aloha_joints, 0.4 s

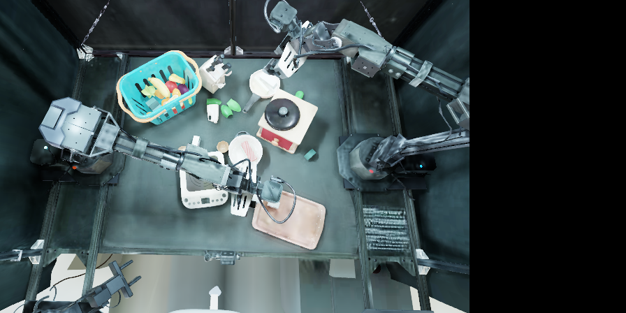R joints -34 -15 16 3 48 -3, 218 -112 267, 33 54 -78, -85 52 0, 62. L joints -13 27 -7 1 42 -3, -132 -82 92, -9 -46 -89, 98 -21 0, 39. Camera -234 -28 876, 27 2 -96, 2 -100 -1
[-0.234, 0.468, -0.128, 0.026, 0.737, -0.054, 0.62, -0.594, -0.256, 0.284, 0.045, 0.844, -0.048, 0.99]

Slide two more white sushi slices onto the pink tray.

[-0.225, 0.678, -0.491, -0.036, 0.860, 0.052, 0.00, -0.594, -0.256, 0.284, 0.045, 0.844, -0.048, 0.99]
